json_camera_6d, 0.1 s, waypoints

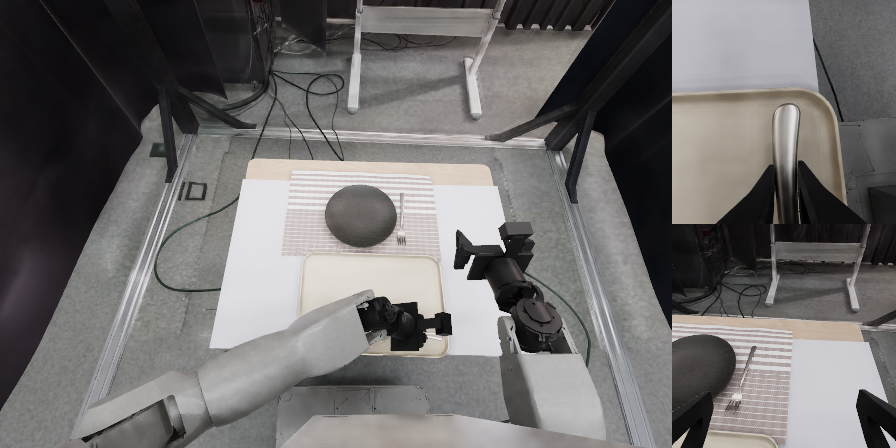R 295 22 673, -4 -66 75, 100 -3 2, 89. L 204 260 784, 63 41 66, -8 88 -47, 15. Base. Head 0 64. Camera 875, 0 -46 -89
{"right": {"position": [0.295, 0.022, 0.673], "rotation": [-0.009, -0.754, -0.657, 0.999, -0.031, 0.022], "gripper": 0.089}, "left": {"position": [0.204, 0.260, 0.784], "rotation": [0.772, -0.239, -0.589, -0.083, 0.881, -0.466], "gripper": 0.015}, "base": [0.000, 0.000, 0.000], "head": [0.000, 1.118]}

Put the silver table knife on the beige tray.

{"right": {"position": [0.295, 0.021, 0.673], "rotation": [-0.009, -0.754, -0.657, 0.999, -0.031, 0.022], "gripper": 0.089}, "left": {"position": [0.204, 0.259, 0.786], "rotation": [0.772, -0.247, -0.586, -0.076, 0.879, -0.471], "gripper": 0.000}, "base": [-0.001, 0.000, -0.001], "head": [0.000, 1.118]}
